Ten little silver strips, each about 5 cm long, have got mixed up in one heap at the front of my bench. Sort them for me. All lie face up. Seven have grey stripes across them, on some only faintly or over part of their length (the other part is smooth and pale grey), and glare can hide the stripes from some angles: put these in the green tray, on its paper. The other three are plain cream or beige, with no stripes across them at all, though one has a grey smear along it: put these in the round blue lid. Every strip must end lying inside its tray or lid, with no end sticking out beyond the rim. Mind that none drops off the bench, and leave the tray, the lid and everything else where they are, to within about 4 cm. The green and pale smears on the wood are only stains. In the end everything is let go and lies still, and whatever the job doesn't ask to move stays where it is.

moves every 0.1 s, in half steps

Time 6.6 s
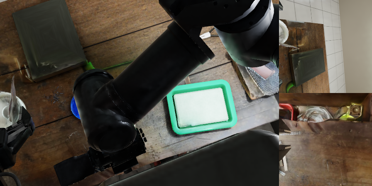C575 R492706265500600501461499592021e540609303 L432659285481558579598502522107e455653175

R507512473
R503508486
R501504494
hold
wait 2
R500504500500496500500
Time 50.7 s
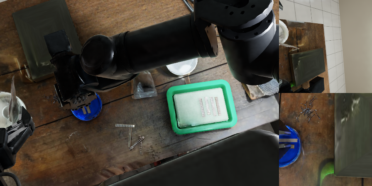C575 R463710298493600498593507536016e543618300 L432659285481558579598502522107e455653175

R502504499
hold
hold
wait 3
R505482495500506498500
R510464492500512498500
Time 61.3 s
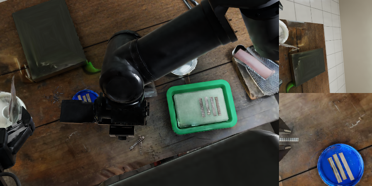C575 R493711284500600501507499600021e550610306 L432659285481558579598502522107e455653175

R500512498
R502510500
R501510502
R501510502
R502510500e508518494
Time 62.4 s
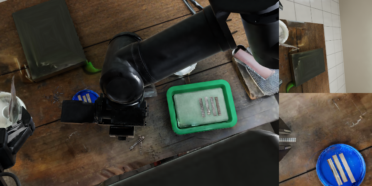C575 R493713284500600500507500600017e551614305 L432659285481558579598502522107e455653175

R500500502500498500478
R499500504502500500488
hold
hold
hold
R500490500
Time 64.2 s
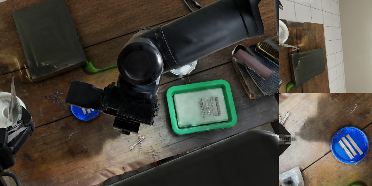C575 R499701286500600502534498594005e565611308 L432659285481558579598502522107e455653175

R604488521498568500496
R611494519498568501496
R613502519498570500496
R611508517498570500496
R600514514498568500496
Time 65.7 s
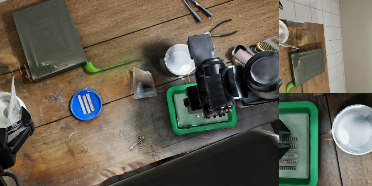C575 R537707294500600501599500514015e614612295 L432659285481558579598502522107e455653175

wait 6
R498490500500484500500
R499480498500466500500
R484470498500446500506
R472466495502434500506
R452466486502430500505
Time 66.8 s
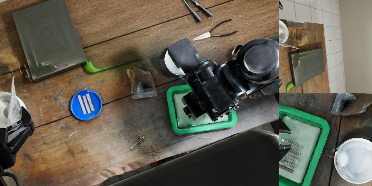C575 R535702291501600499585500553021e608609299 L432659285481558579598502522107e455653175

R440472477502430500500
R430482473501430502500
R429490469501430502500
R430498467502428500500
R428504466500428500500
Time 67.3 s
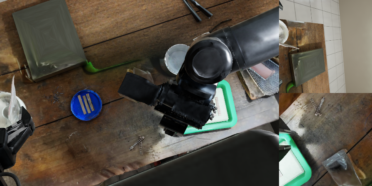C575 R520700283500600500538500593022e586609308 L432659285481558579598502522107e455653175

R431510469500428500500
R437512470502428500500e382488511
R445514472502430500500e393488501
R452514478502428500500
R462516480502430500500
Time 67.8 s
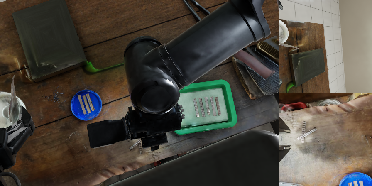C575 R507704277500600500476500597022e561608309 L432659285481558579598502522107e455653175

R470518480500430498500
R481518483500438498500
R488516489502446500500
R495512495502464500500
R500506498502478499500
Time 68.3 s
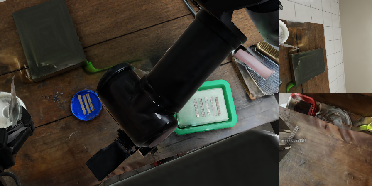C575 R503709275500600500437500577022e549604308 L432659285481558579598502522107e455653175

R500502500500490498500
Re502504499
Re504506499
hold
hold
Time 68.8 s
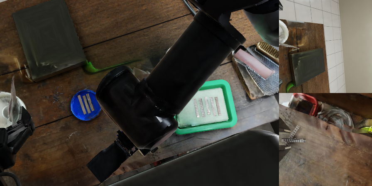C575 R503709275501600500434500575022e549604308 L432659285481558579598502522107e455653175

hold
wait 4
R500504500
R500508500
R502512500
R502512499e511520497
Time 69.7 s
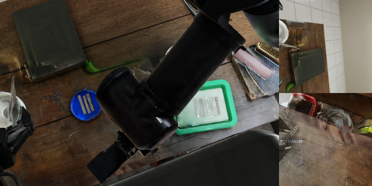C575 R503710275500600501434500575022e549605308 L432659285481558579598502522107e455653175

R500512498e511522497
R501510496
R502510500
R501510502
R502512500
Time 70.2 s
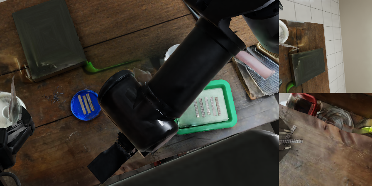C575 R503712274500600500434500575022e550608307 L432659285481558579598502522107e455653175

R502512500
R502512499e509518496
R500500500
hold
hold
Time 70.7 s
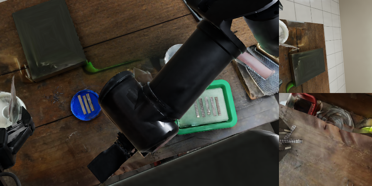C575 R503712274501600500434500575022e551609307 L432659285481558579598502522107e455653175

hold
hold
R501500502500500500478
R501500502500500500478
R501500502500500500487
hold
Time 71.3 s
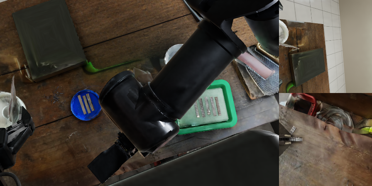C575 R503712274500600500434500575006e551609307 L432659285481558579598502522107e455653175

R500500502500500500495
R500500502500500500495
R500490502
R500478502
R498462500
R496454499
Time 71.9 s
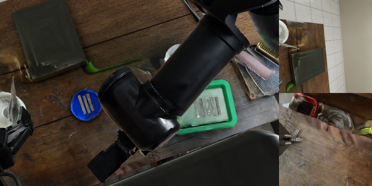C575 R504708275501600500434501575006e552607308 L432659285481558579598502522107e455653175

R496468499
R496486499
hold
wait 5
R501492502500516500495
R505486503500534500495
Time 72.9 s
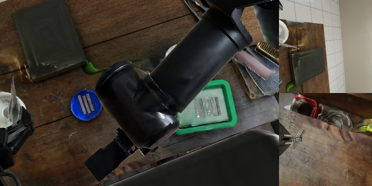C575 R504703275501600501440500580006e554607308 L432659285481558579598502522107e455653175

R515484506500554500495
R525486506498568500495e552534496
R538492511496574501495e565498512
R549490537502574500495
R561496544502572499495
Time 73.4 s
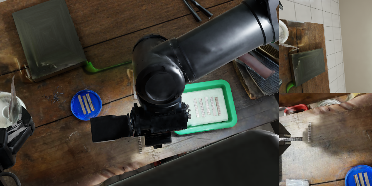C575 R511699279500600501495499600006e570613308 L432659285481558579598502522107e455653175

R566500534500570498495
R567504531498570500495
R563506530498570500495
R560510525498572500495
R554512521498572500495
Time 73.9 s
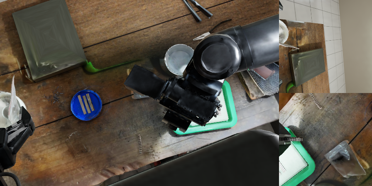C575 R525700287500600501555500584006e595613304 L432659285481558579598502522107e455653175

R550516516498570500495e577498469
R544518515500570500495e567498469
R539522509499568498495
R532524504498570500495
R521522499498560500495
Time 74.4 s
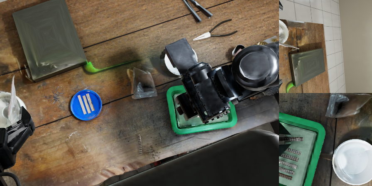C575 R533704291500600501593500536006e610613297 L432659285481558579598502522107e455653175

R516522494498552500495
R508516494498534500495
R506512491498520500495
R503508497500508500514
R502504499500502500511
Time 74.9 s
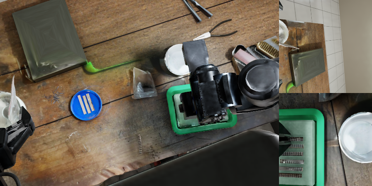C575 R534706291500600501599500514011e613616293 L432659285481558579598502522107e455653175

R500502500500500500509
hold
hold
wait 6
R495482497
R487464493
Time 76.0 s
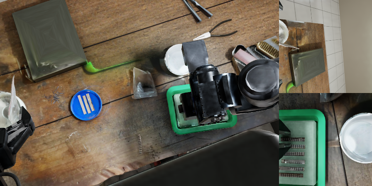C575 R534705290500600500599500514016e611617293 L432659285481558579598502522107e455653175

R454456477500504500506
R426460464500506500506
R399480443
R394500437500500502500e394540528
R404518440500502502500e391532525
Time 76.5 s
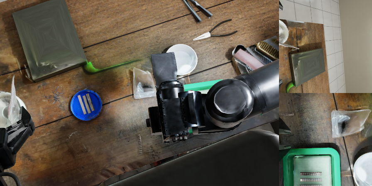C575 R514700280500600500600500510021e597624297 L432659285481558579598502522107e455653175

R417526451
R441534465
R456538471500502500500
R478534482e457502506
R490526489e468490513
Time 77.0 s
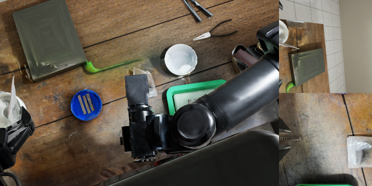C575 R502708272499600500600501509021e581629298 L432659285481558579598502522107e455653175

R499510504
R501502504
hold
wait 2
R502506499
R502510499
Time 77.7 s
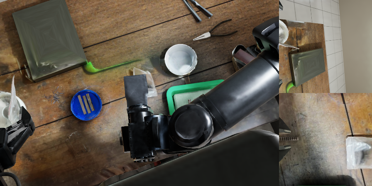C575 R502709273500600501600500509021e579628299 L432659285481558579598502522107e455653175

R500512498
R501510496e486490509
R501510496e483486512
R500508502
R500508502
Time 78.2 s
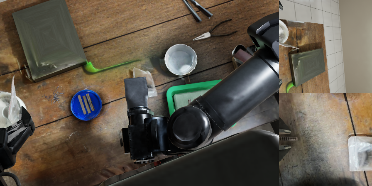C575 R502712272500600501600500509021e577627300 L432659285481558579598502522107e455653175

R500508502
R500508500
R500510498e488492507
R501510496e486490507
R500500500
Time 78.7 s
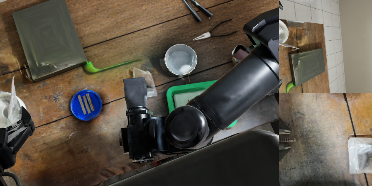C575 R501713272499600500600501509021e575626301 L432659285481558579598502522107e455653175

R500500500
R500498500
hold
hold
R500500498500500500479
R500500498500500500478
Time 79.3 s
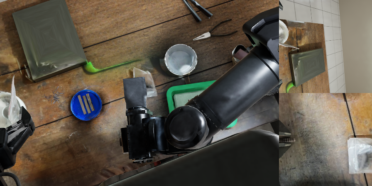C575 R501713272500600501600500509009e575625301 L432659285481558579598502522107e455653175

R502500499500500500488
hold
hold
hold
R500490502
R500478502
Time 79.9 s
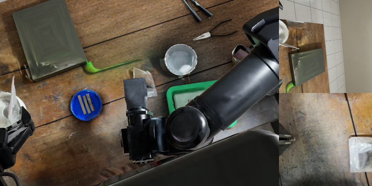C575 R501712272500600500600500509005e575625302 L432659285481558579598502522107e455653175

R498462501
R497454503
R497470503e496476516
R497488505e493482511
R497498503
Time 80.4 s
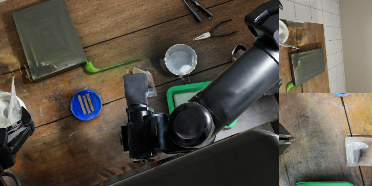C575 R501705272500600501600500508005e576621304 L432659285481558579598502522107e455653175

hold
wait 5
R514484510
R528468519500498500496
R565468547
R590474569500496500496e597428517
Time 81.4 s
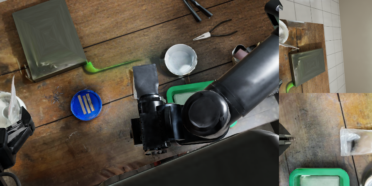C575 R509701277499600499599501511005e584616306 L432659285481558579598502522107e455653175

R604492579e603426508
R600502580502498499496
R583518563
R567530553
R540530530502500499496
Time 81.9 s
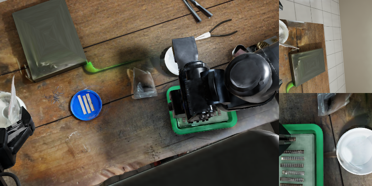C575 R529704292499600500599501513005e602605305 L432659285481558579598502522107e455653175

R523528516
R507516504500498500514
R504508499498498500512
R500502498500498500509
hold
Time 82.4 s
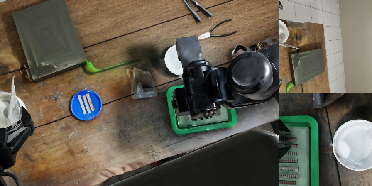C575 R531707293500600500599500513015e603604305 L432659285481558579598502522107e455653175

hold
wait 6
R499478504
R499458506
R490434526
R484422541
